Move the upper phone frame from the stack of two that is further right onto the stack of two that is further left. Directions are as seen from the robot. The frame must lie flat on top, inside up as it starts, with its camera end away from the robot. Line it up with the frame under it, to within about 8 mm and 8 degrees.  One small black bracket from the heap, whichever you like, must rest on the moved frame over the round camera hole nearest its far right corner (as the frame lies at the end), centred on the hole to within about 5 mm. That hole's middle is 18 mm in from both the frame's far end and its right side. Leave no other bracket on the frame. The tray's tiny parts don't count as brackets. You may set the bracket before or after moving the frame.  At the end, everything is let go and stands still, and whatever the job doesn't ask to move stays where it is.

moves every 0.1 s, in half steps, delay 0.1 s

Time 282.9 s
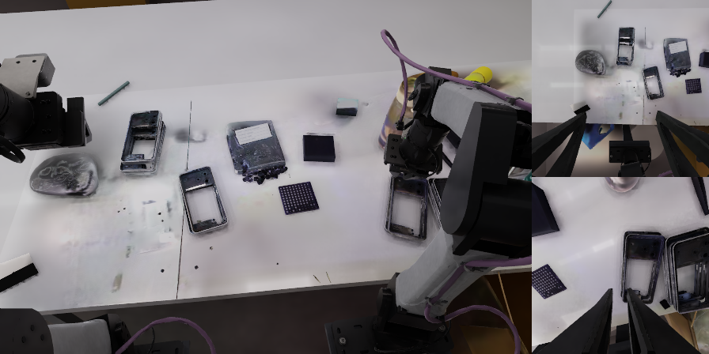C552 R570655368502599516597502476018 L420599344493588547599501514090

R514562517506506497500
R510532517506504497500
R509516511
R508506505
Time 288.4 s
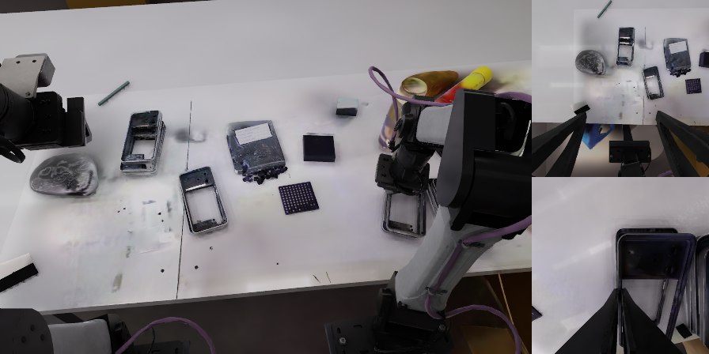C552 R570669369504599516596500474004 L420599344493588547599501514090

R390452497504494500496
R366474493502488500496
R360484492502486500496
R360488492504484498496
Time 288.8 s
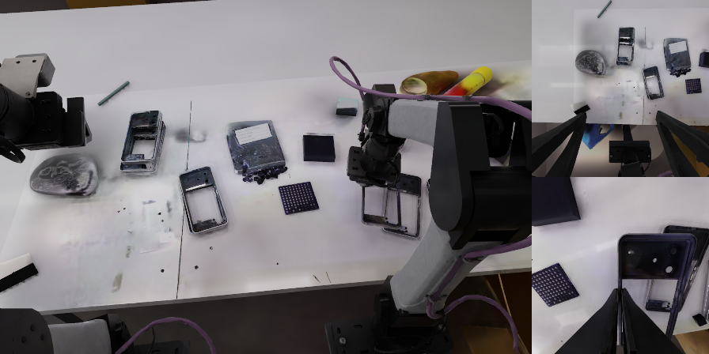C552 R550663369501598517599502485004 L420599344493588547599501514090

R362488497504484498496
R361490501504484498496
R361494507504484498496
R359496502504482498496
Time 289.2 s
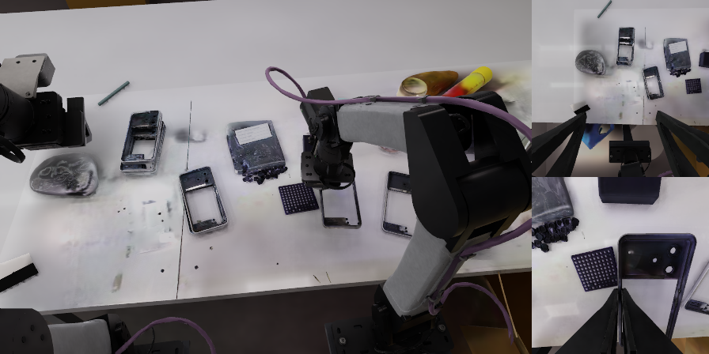C552 R526663367498599517600502501004 L420599344493588547599501514090

R359496500504482498496
R357494500504482498496
R357496502504482498496
R357496500504480498496
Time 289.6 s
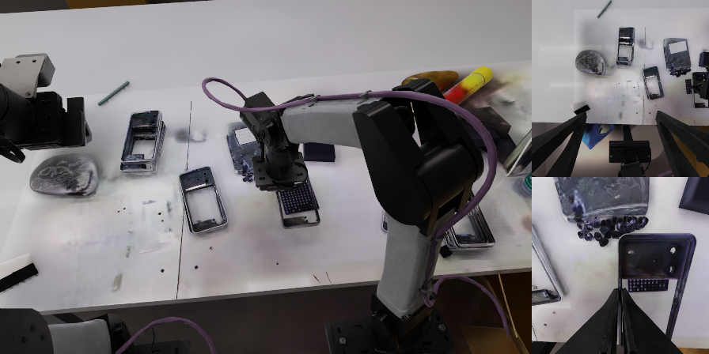C552 R501663367495598517599502517004 L420599344493588547599501514090

R358498498504480498496
R362498495504478498496
R364498495502478498496
R382498495502488496496
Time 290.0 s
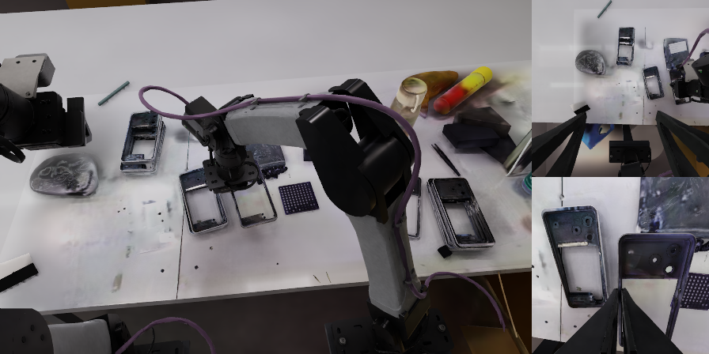C552 R477664366492598517595503532004 L420599344493588547599501514090

R398498494
R429498491
R451498491501506494496
R478498494501506494496
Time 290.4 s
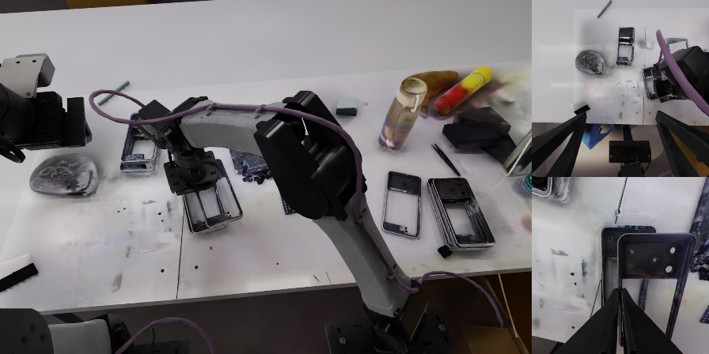C552 R460664366490598517593503538004 L420599344493588547599501514090

R494498497501506494496
R502498498502506496496
R500498502502504496496
R498498502
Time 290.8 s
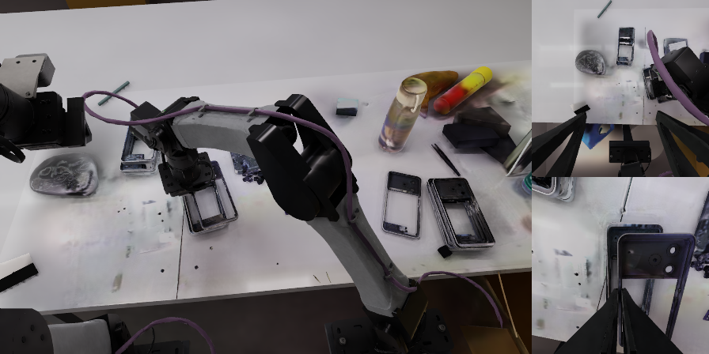C552 R458665365492598516593502537004 L420599344493588547599501514090

R498498502
R496498502
R496498502
R496498500
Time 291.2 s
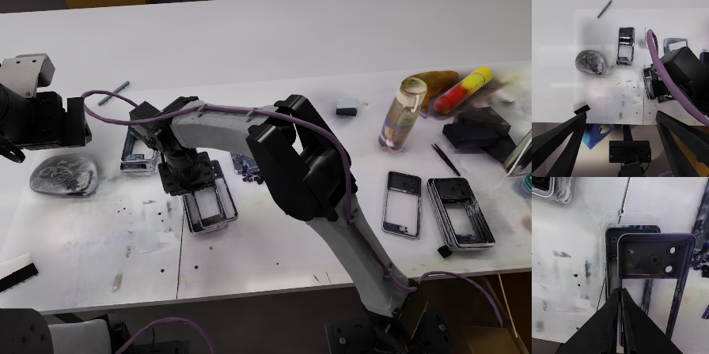C552 R458664365493598517593501536004 L420599344493588547599501514090

hold
hold
hold
R487510505
R477518508
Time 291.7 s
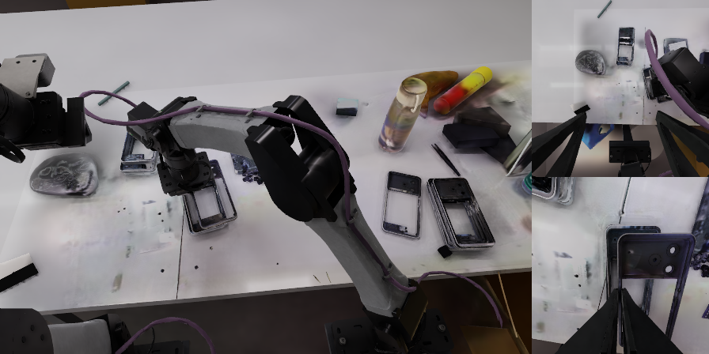C552 R457664365493598517594500535004 L420599344493588547599501514090

R475520508
R482520504
R486516503
R487512505
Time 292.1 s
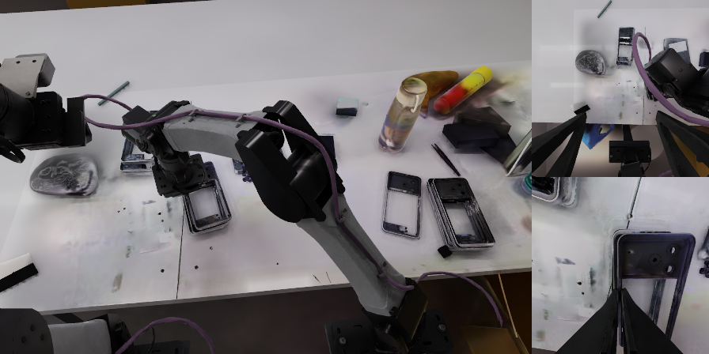C552 R454668367493598517593500536004 L420599344493588547599501514090

R487514505
R492512503
R494514501
R496514502
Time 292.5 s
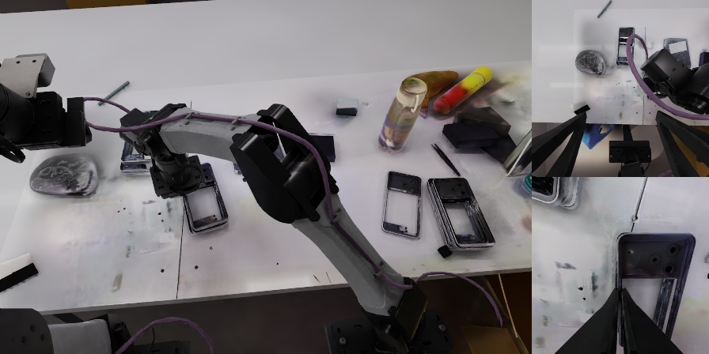C552 R452670367494598517594500535004 L420599344493588547599501514090

R496514502
R496510502
R498508500
R498506500
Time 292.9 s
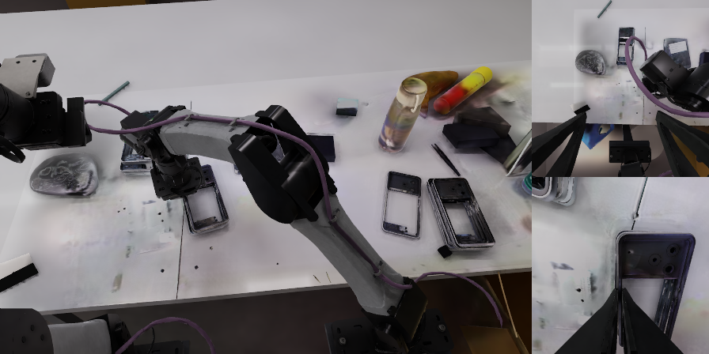C552 R452671367494598517594500535004 L420599344493588547599501514090

R498506500
R498506500
R498506502
R500506500
R500506500
R502506498
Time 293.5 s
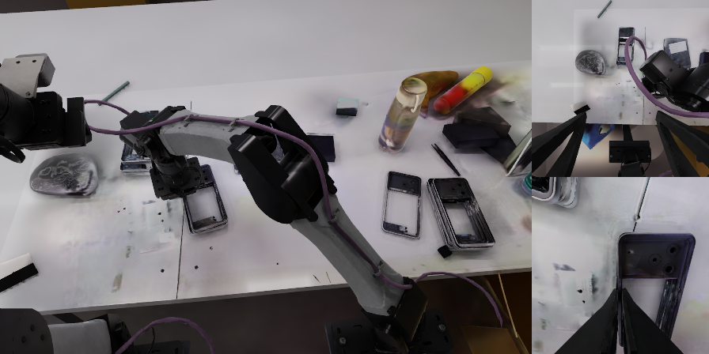C552 R452671367493598517594500535004 L420599344493588547599501514090

R504506498
R504506496
R504504498
R504504498
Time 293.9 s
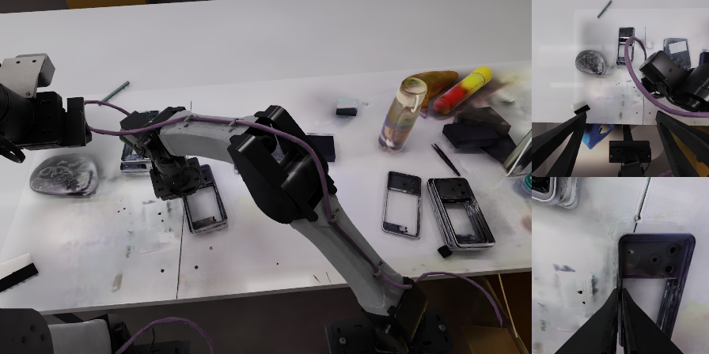C552 R451671367493598518594500535004 L420599344493588547599501514090

R504502496498502500514
R504502496498502500513
R502502498498502500510
R498494502
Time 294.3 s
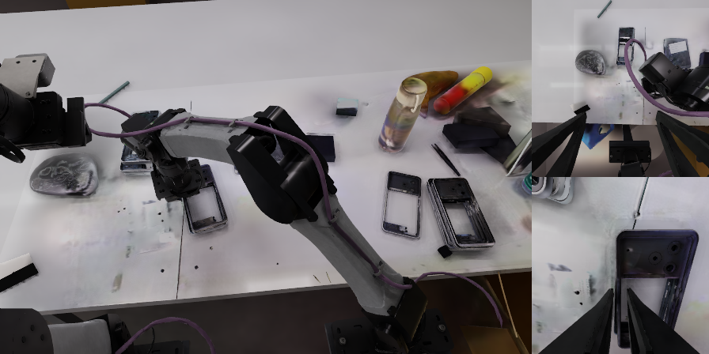C552 R452672367494598517594499535017 L420599344493588547599501514090

R496492504
R494492503
R494486503
R496478504
R496464504
R498452502
R515436508500498502500
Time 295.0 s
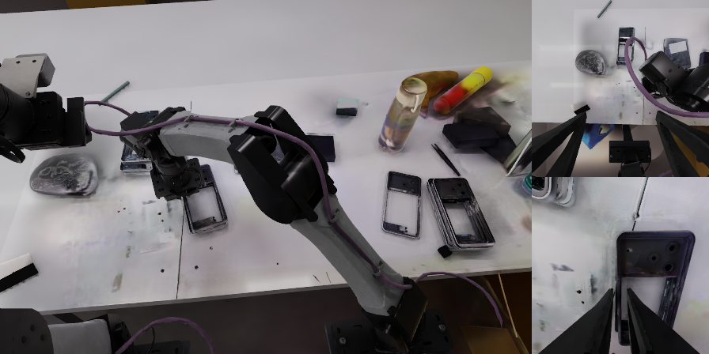C552 R452671367494598517594500535017 L420599344493588547599501514090

R535428511498498500500
R578432524492494497500
R611430539490492499500
R644444550488488497500
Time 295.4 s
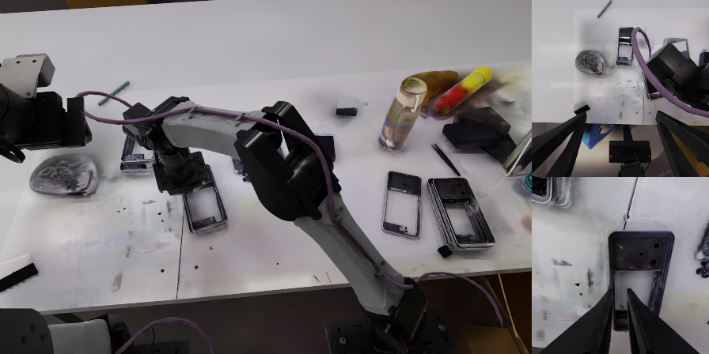C552 R457666369496599514594499535017 L420599344493588547599501514090

R656462551484484496500
R650482545484480496500
R643492540482476496500
R620508530488478499500
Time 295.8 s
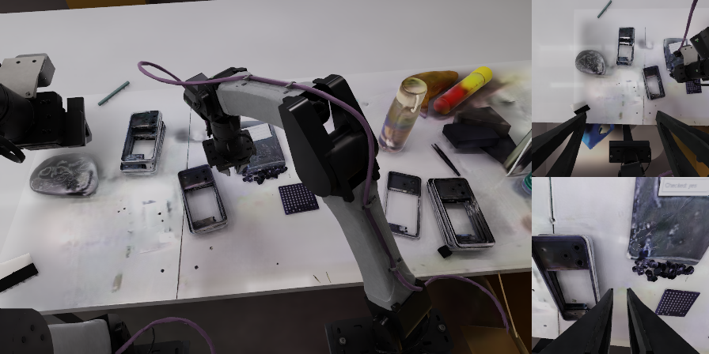C552 R483664379499600506594499535017 L420599344493588547599501514090

R598518524494480501500
R565522512498482504500
R537516514503484506500
R509498515507486509500
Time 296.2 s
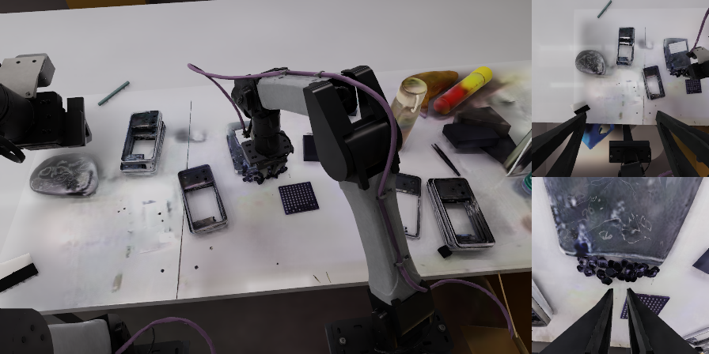C552 R501671382503600498593498538017 L420599344493588547599501514090

R497488510507490509500
R493480507505492509500
R496480504505494507500
R498478502504494504500
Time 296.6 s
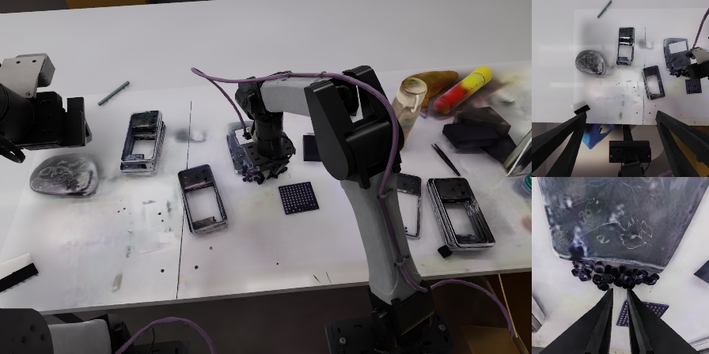C552 R501673383501600500591499541017 L420599344493588547599501514090

R498478500504494504500
R498478500504496504500
R500482500
R500490502
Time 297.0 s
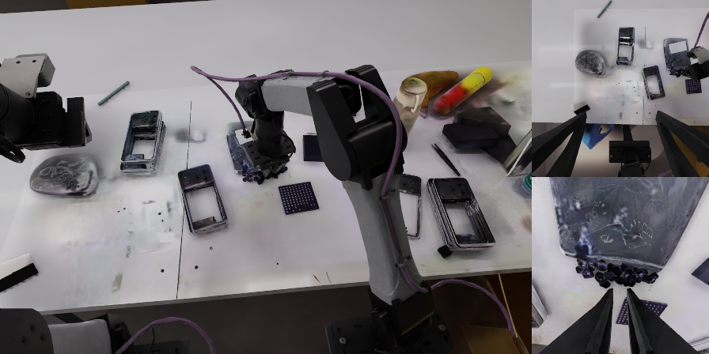C552 R501671383500600501590500543017 L420599344493588547599501514090

hold
R502504500
R502504500
R502504500
R502504500
R502504500
R500504500
R500504498
R500504498
R500504500
R506512503
R512518505
R512520505
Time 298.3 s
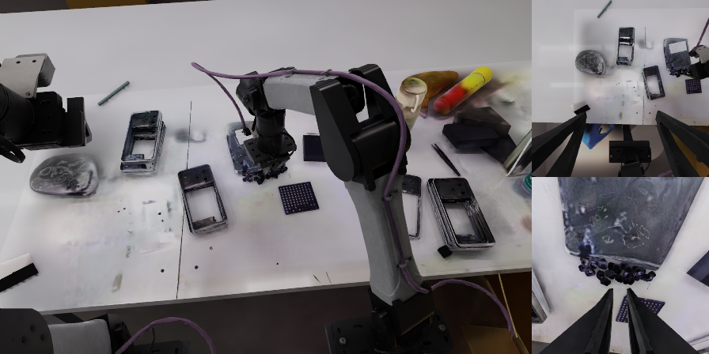C552 R501670384498600502590501543017 L420599344493588547599501514090

R512524503
R508526501
R508530501
R506528501
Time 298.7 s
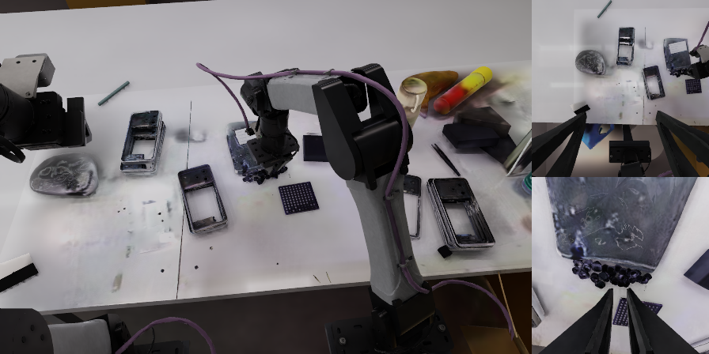C552 R502671385498600503591501542017 L420599344493588547599501514090

R506530501
R502532498
R502530496
R503526494
